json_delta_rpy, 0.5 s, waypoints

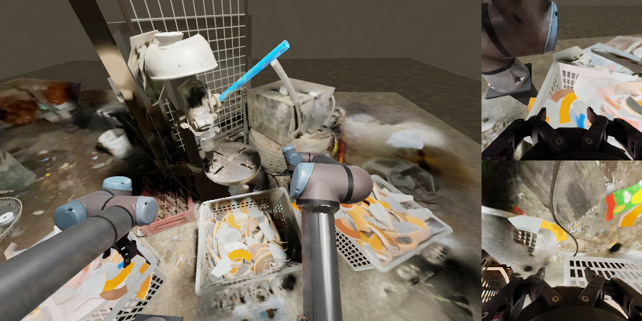R 669 -334 159, -52 -34 -78, 49 -87 4, 87. L 211 488 362, -53 16 -83, 25 97 3, 88. Camera 76 5 1016, 72 5 -69, 5 -100 -3

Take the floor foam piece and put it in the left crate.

{"right": {"position": {"x": 8.4, "y": 10.3, "z": -87.7}, "rotation": {"roll": 3.1, "pitch": 0.8, "yaw": 4.9}, "grip": 1.00}, "left": {"position": {"x": 0.0, "y": -0.1, "z": 0.0}, "rotation": {"roll": -0.1, "pitch": -0.1, "yaw": 0.1}}}
